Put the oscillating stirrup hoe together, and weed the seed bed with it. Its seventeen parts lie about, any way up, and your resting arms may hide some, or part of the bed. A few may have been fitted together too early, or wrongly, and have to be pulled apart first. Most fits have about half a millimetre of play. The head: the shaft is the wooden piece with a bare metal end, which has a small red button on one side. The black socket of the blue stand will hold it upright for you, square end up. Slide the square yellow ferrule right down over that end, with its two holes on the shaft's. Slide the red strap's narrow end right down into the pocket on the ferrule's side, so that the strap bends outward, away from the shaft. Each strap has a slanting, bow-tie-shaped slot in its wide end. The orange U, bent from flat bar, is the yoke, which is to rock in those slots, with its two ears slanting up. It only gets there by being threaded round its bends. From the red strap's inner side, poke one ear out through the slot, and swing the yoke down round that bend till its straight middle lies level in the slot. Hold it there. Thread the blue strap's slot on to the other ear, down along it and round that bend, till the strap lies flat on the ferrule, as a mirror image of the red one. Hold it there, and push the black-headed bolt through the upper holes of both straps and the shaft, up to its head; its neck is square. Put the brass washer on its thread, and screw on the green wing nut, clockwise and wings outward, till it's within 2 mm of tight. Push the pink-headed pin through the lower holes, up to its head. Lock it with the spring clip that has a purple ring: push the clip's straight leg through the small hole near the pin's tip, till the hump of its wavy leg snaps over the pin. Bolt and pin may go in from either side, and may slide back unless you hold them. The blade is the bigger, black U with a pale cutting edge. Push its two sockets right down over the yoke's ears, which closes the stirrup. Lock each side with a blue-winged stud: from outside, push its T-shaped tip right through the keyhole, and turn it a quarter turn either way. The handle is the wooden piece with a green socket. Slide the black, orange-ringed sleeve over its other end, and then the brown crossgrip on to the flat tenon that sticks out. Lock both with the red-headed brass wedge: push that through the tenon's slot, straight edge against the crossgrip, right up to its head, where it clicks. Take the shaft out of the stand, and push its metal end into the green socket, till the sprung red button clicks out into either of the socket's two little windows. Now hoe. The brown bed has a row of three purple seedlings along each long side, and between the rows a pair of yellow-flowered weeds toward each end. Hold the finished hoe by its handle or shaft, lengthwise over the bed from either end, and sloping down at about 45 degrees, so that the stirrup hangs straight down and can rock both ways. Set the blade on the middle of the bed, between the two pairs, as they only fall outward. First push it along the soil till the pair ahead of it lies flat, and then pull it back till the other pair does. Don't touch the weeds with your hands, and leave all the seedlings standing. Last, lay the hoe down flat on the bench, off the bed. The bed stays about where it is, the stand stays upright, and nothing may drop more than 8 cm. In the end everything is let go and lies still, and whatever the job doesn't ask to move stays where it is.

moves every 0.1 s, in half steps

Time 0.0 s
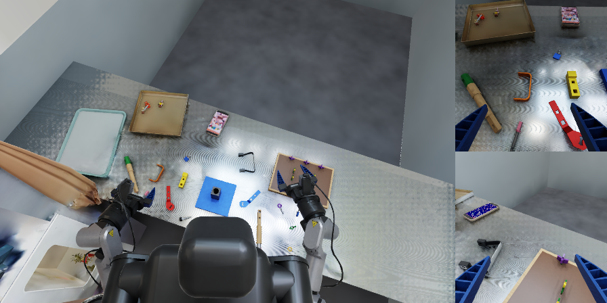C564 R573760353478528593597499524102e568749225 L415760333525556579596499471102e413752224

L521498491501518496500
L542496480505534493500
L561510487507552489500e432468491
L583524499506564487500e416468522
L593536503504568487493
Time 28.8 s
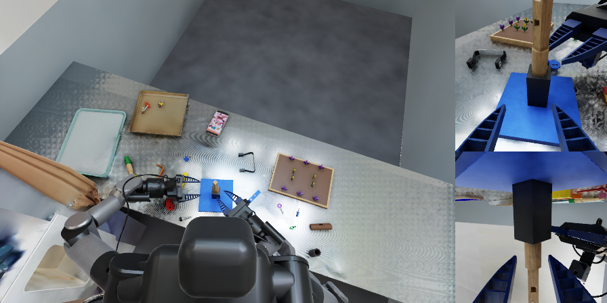C564 R497772328435521573425501433038e584741225 L473778336594532512514496401057e384720279

L448508505484446518500
L454510506485446520500
L458510506487448520500
L462512503486450518500e477454481
L464514505486450518500
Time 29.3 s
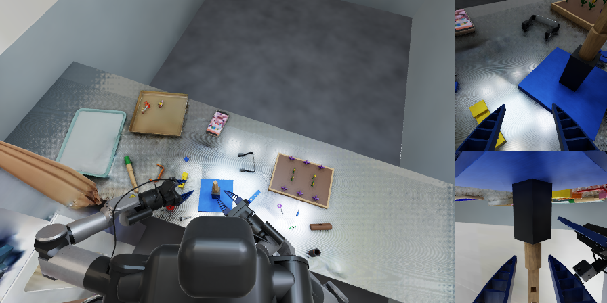C564 R497772328435521573425501433038e584741225 L460782339570552549562491422057e373707269

L467512507486452518500
L471510510486452518495e510466543
L471512512488452518495e520482554
L474512520491454519500
L476520517486452518500
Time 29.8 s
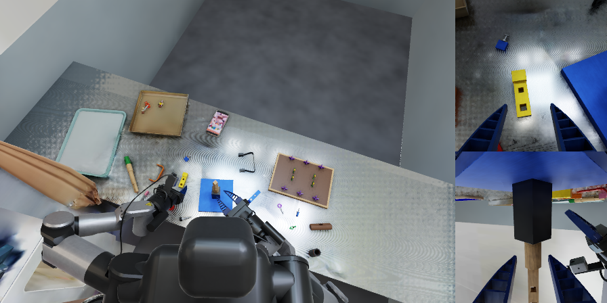C564 R497772328435521573425501433038e584741225 L450787343530568566592498460053e376704277

L496524527491470511500
L511532535497488505500
L503522524
L501506506
hold
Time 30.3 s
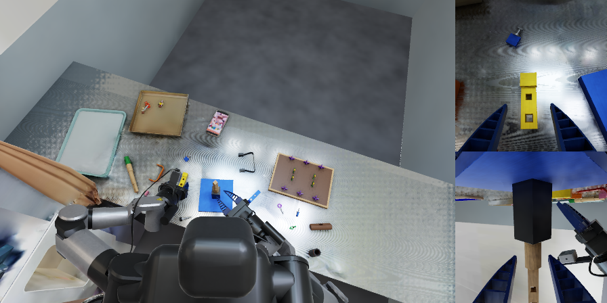C564 R497772328435521573425501433038e584741225 L450791348521571567595500470053e382710283

hold
L504510514502500500486
L505520523502500500486
L507522521500500500492
L506516517
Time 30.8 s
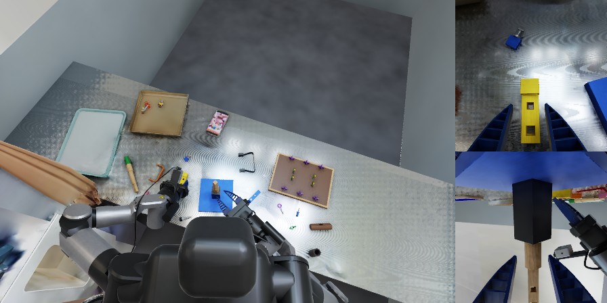C564 R497772328435521573425501433038e584741225 L451795352521571567595501470039e384712285

L506508511
L503508510
L505510509
L505508507
L505506507
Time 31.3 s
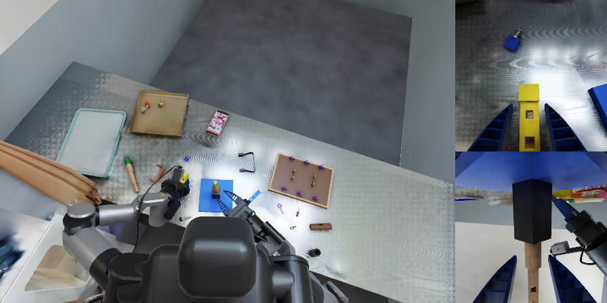C564 R497772328435521573425501433038e584741225 L452797354521571567595501470039e385714286

L503506508
L503506508
L503504506
L505504505
L505502503
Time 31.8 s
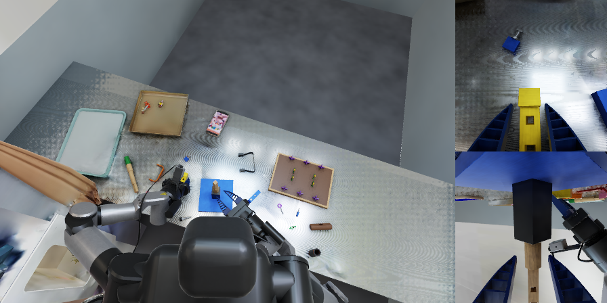C564 R497772328435521573425501433038e584741225 L452798355521571567595501470039e386715286

hold
hold
hold
L502500500502500500462
L502500500502500500462
L500502498500500500477
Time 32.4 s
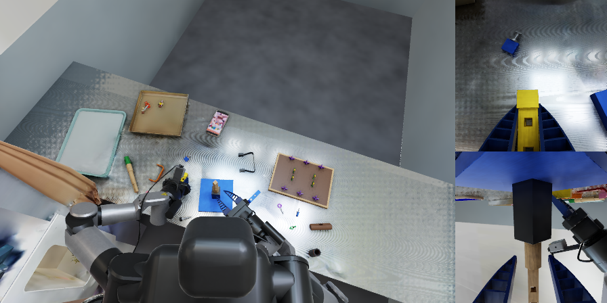C564 R497772328435521573425501433038e584741225 L453798356521570568595501470022e386715287

L500502498498500500479
L500502498498500500479
L498502498500498500480
hold
hold
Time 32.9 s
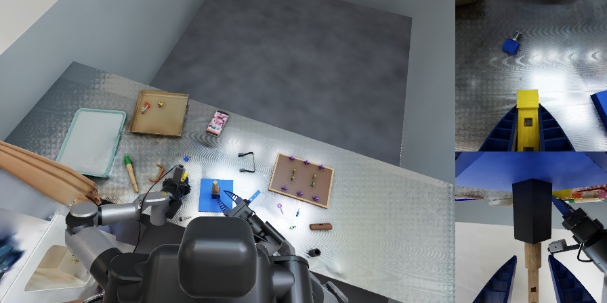C564 R497772328435521573425501433038e584741225 L453798356521570568595501470022e386715287

hold
hold
L500490498
L498478500
L499452504
L501432506
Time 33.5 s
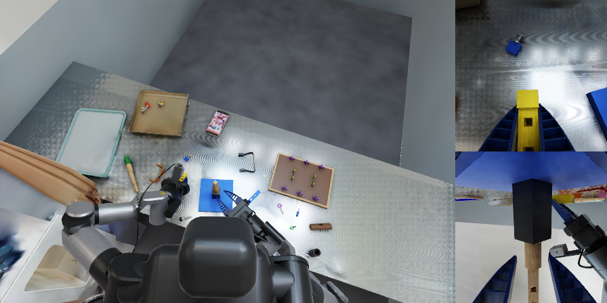C564 R497772328435521573425501433038e584741225 L452792355520571567596501471022e385712287

L503452508
L503480508
L500496502
L500496502
L501496504
L499496504
L501496504
L501496504
L501496504
L501496504
L501496504
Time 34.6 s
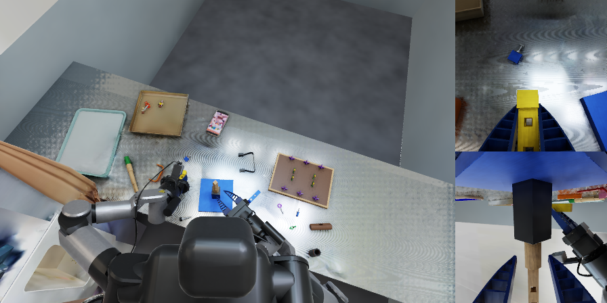C564 R497772328435521573425501433038e585740226 L452788355520571568596501470022e384709287

hold
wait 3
R514490486507498495500
R528482470515494492500
R523476475533482479500
R512472486548474467500
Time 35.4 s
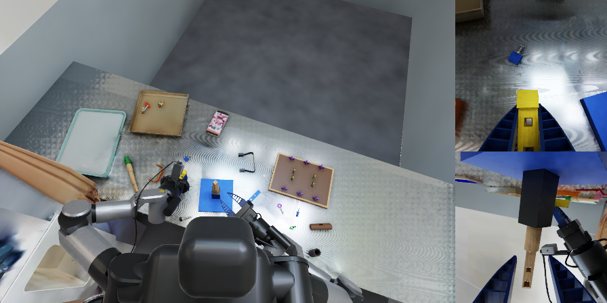C564 R501767324431514571432521430038e595732231 L452788355520571568596501470022e384709287

R508468497554472464500
R506470497554470466500
R506470501554470466500
R506470503554472464500
R505468503556474466500e518462544
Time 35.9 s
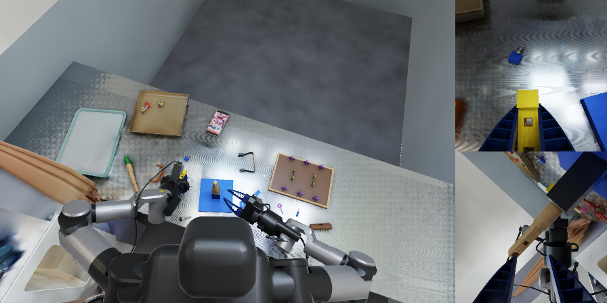C564 R502758324417506556465572440038e605720248 L452788355520571568596501470022e384709287

R503468506556472466500e514464540
R503470508554472466500
R503466510554474468500
R499468508556474468500
R495468509556472466500
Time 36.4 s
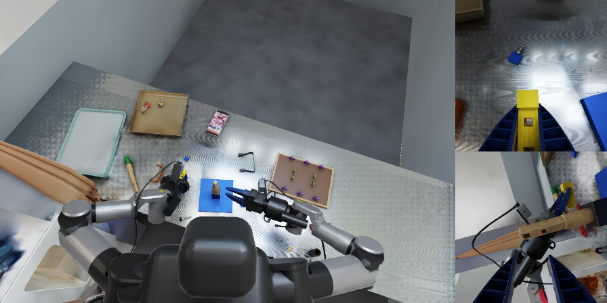C564 R502750324407510537502598481038e608710258 L452788355520571568596501470022e384709287

R491474511545478474500
R486480512534484481500
R491492505517492490500
R498496502506498497500
hold
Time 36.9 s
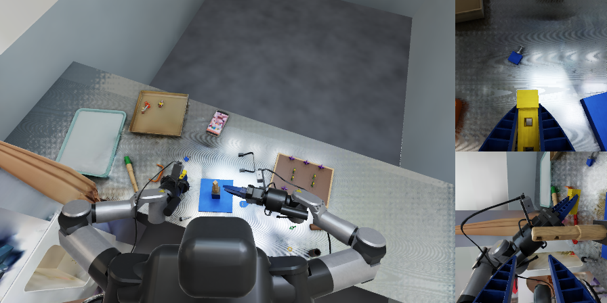C564 R501747326406514530515599501038e608705264 L452788355520571568596501470022e384708288

hold
L507476495490496497490
L515454490481492497490
L529432492475488493490
L536432485466484491490
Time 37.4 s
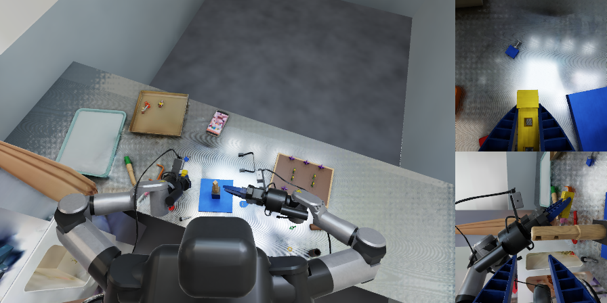C564 R501747326406514530515599501038e608705264 L456780352518581555598493479022e387701292

L543426488462480489490
L542428486460478489490
L550422483454476488490
L554422478448472489490
L560418480446470487490
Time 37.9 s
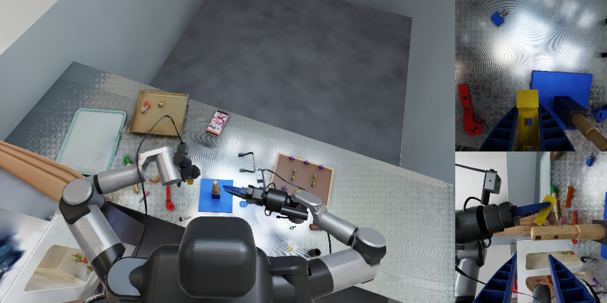C564 R501747326406514530515599501038e608705263 L467762345518597518598480509022e398690303

L561420475442470486490
L561422473441468484490
L561426473441468484490e575500532
L559432472440468486490e579504527
L560436469438470486490
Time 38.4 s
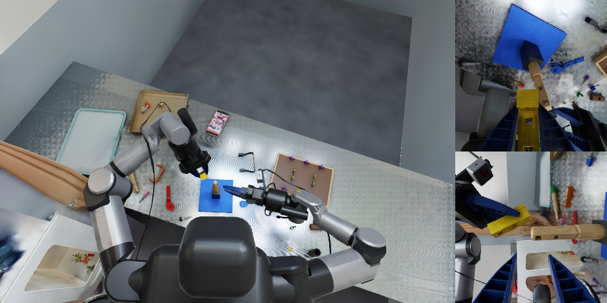C564 R501747326406514530515599501038e608705263 L482742337533590471586484548022e416688311

L561444471438470486490
L561452471438468486490
L540496480460478491490
L519536491483490496490
L503532494492496499490
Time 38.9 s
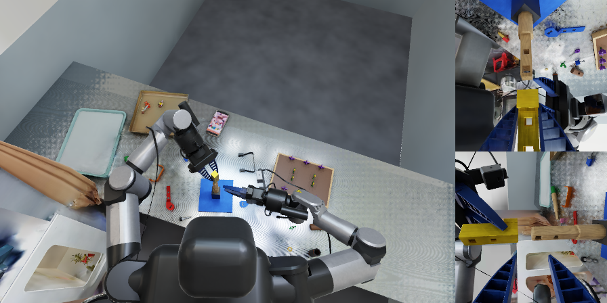C564 R501747326406514530515599501038e608705263 L493739333547572449574498567022e428692313

L499512496
hold
hold
L501502496
L501502496
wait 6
L498504500
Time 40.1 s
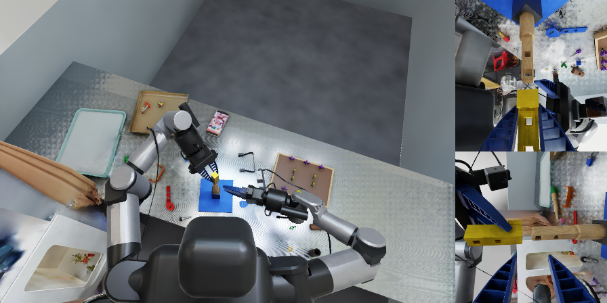C564 R501747326406514530515599501038e608705263 L493740332547571449574499567022e428693313

L498508500
L498512500
L500512502
L500512502500498500490
L498508502e494490501
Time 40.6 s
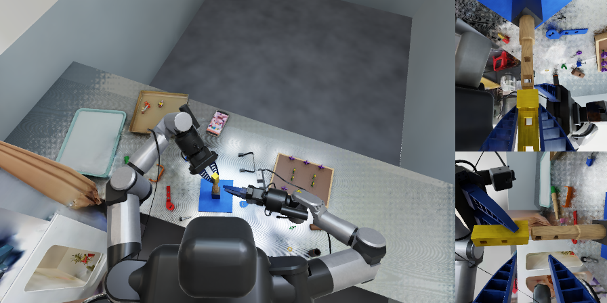C564 R501747326406514530515599501038e608705263 L493742332548571448574499567022e428694313

L496504501e496486501
L497500505
hold
hold
hold
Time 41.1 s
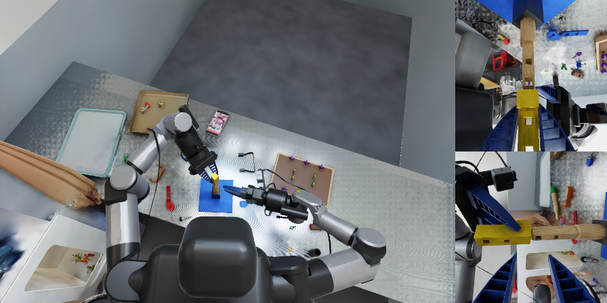C564 R501747326406514530515599501038e608705263 L493742332548571449574499568022e427693313

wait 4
L498504500
L498508500
L500506500
L500508500
L500512500
L498510500
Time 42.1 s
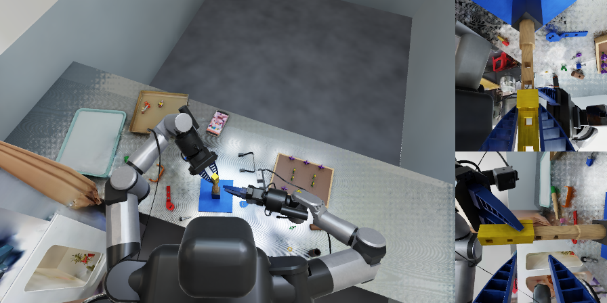C564 R501747326406514530515599501038e608705263 L493744332548571449574499567022e428693313

L498510500e506492501
L498510500498500500490e508490501
L498508500
hold
hold
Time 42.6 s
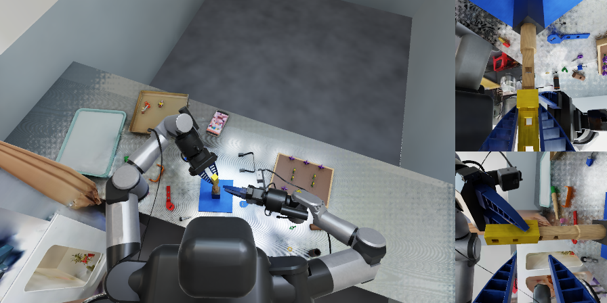C564 R501747326406514530515599501038e608705263 L492746332548571448574500567022e428693313

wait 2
L500518500
L500538500
L498548500
L498542500
L498532500
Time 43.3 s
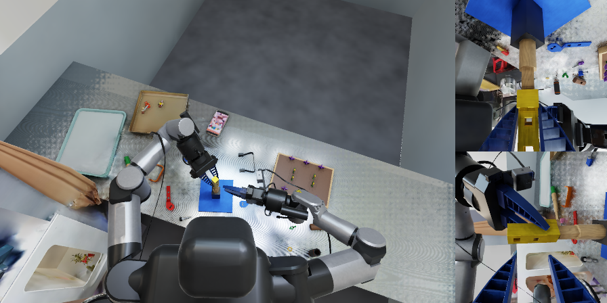C564 R501747326406514530515599501038e608705263 L493754332548571448574499567022e430696313

L498526498
L498522498
L498520500
L500518500
L498514498500500500490
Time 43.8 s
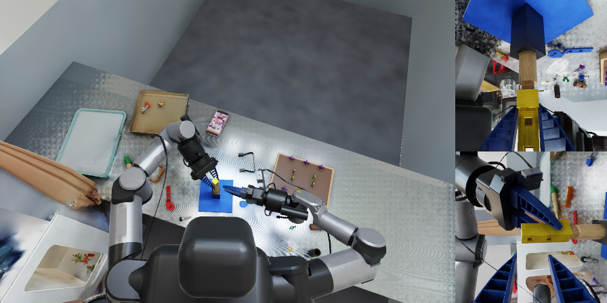C564 R501747326406514530515599501038e608705263 L493758332548571448574499567022e430699313

L498512500
L498512500
L498512500
L498512500
L500510500
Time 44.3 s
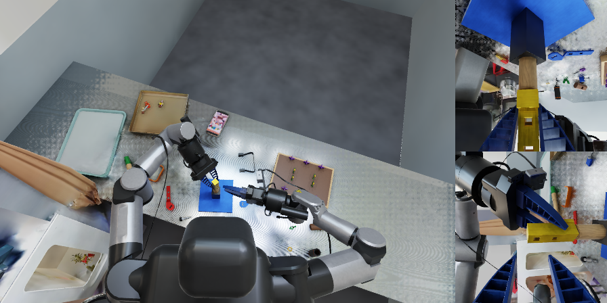C564 R501747326406514530515599501038e608705263 L493760332548571448574499567022e431700313

L500506500
Le496492501
Le494492501
hold
hold
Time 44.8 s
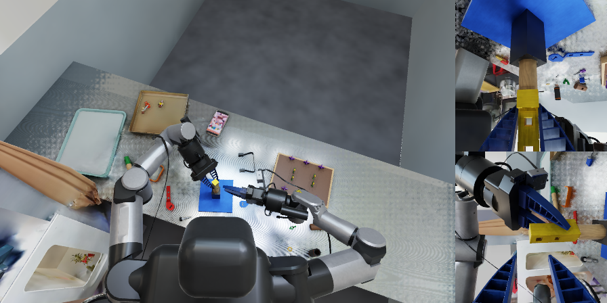C564 R501747326406514530515599501038e608705263 L492761332548571448574499567022e431699313

hold
L498500500502500500514
L498500500502500500510
L498500500500500500507
hold
hold
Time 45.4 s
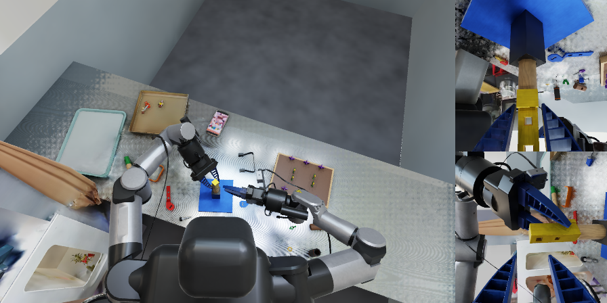C564 R501747326406514530515599501038e608705263 L492761333548571449574499567031e431699313

hold
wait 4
L496496503
L495494505
L490482514
L486474518
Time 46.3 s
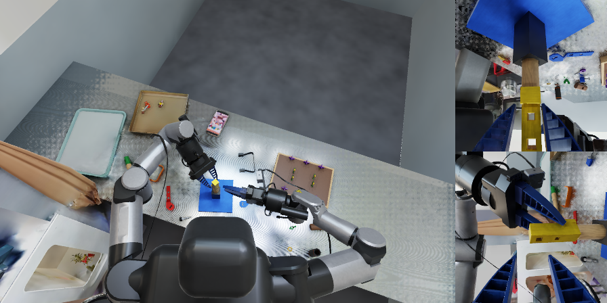C564 R501747326406514530515599501038e608705263 L490759334548571448574499567031e432698313

L485470522
L487472520
L494482513
L501494504
hold
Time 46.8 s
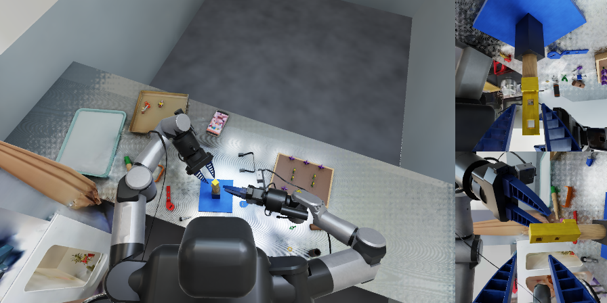C564 R501747326406514530515599501038e608705263 L488755337548571448574499567031e436696313

hold
hold
hold
L493486511
L484476518
L474474520510504501500
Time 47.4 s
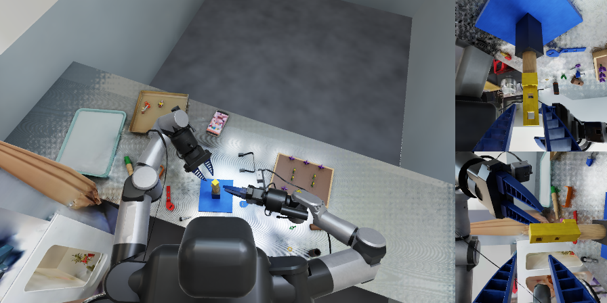C564 R501747326406514530515599501038e608705263 L486752339548571449575498567031e438695313

L468478519520510501500
L454478517535516503500
L452480515545522504500
L441480512553528503504
L439482513559530504500
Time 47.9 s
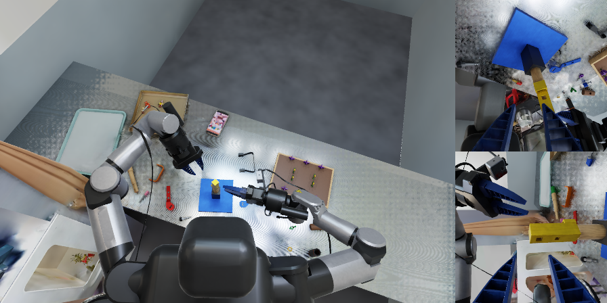C564 R501747326406514530515599501038e608705263 L473747344539588472585477547033e413684309

L437484511563530503508
L441486508563532503506
L441488508563532503509
L441490508563530503507
L440492506561530504509e414496417
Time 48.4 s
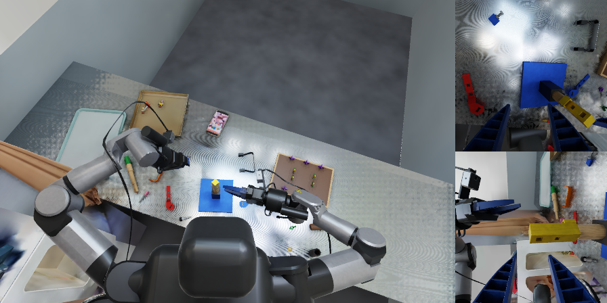C564 R501747326406514530515599501038e608705263 L458743348534592518594465502047e387675292

L442494506561530506506e423502410
L445498508561528504509
L446498505561530504507
L446502505559528506509
L446506505557528504506
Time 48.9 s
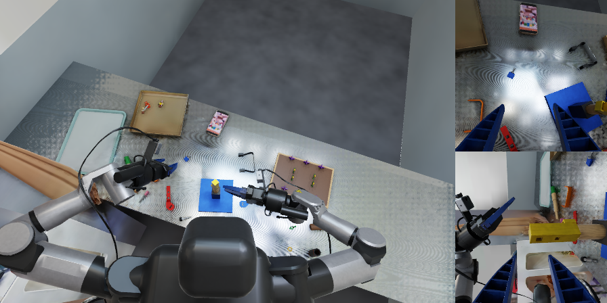C564 R501747326406514530515599501038e608705263 L445740352543570557589480458061e372673268

L458510504545524504508
L464516503533516504505
L478512503525512503500
L480512503517508504500
L489510506512506502500
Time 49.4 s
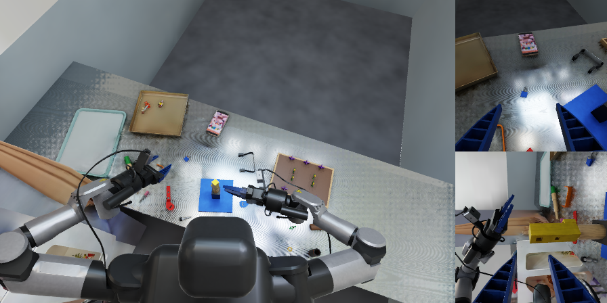C564 R501747326406514530515599501038e608705263 L439742354550553568582496443067e370672260

L491508507510506501500
L497510508508504501500
L499512510506502501500
L501508506
L498504502
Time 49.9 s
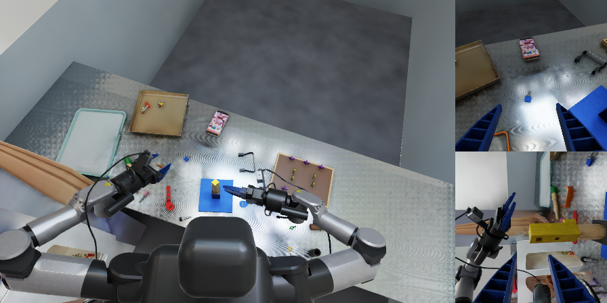C564 R501747326406514530515599501038e608705263 L439743356552550570581499441067e369675261

hold
hold
L506508499e501506504
L517522492500506500500e499516508
L535542479498510500500e498532514
L550560467494512499500e499548518
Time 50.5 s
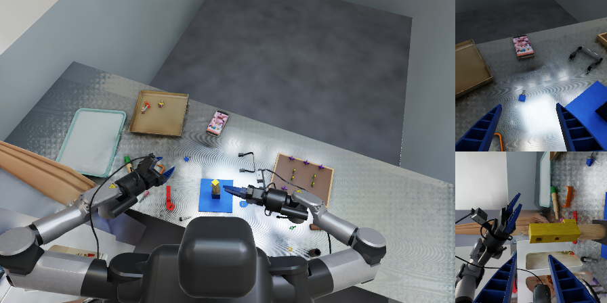C564 R501747326406514530515599501038e608705263 L444749353555550567577499437067e369680263

L566572454493514495500e499566518
L579578445495516491500e500584514
L588578433494516487500e505598505
L589572429496512484500e509610491
L589562429498506482500e516620471
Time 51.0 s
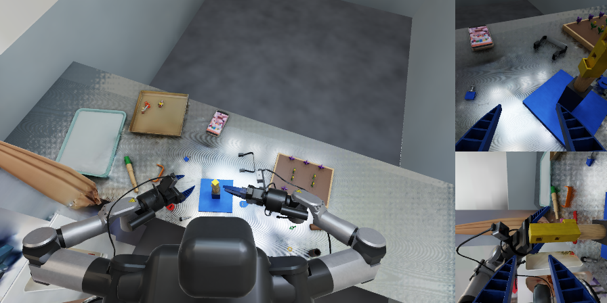C564 R501747326406514530515599501038e608705263 L465767338568546557568490427067e371704263

L585548432499498480500e523624450
L572534439501490480500e534622429
L556524450503484479500e546616407
L534518465503474481500e557604387
L507518479500464488500e569586375
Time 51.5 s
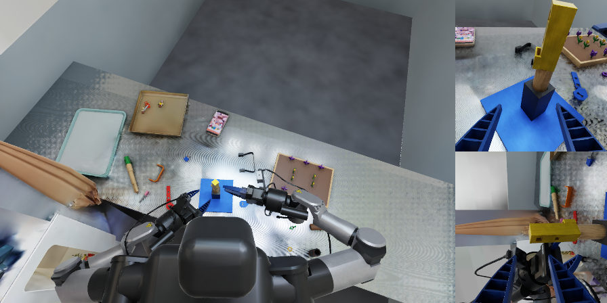C564 R501747326406514530515599501038e608705263 L480775326565533568575482437067e382733242

L482518486499458492500e581566368
L456522492497454496500e590544364
L432530491495450505500e597524369
L411536486491448509500e600506379
L400542478488450514500e600490393
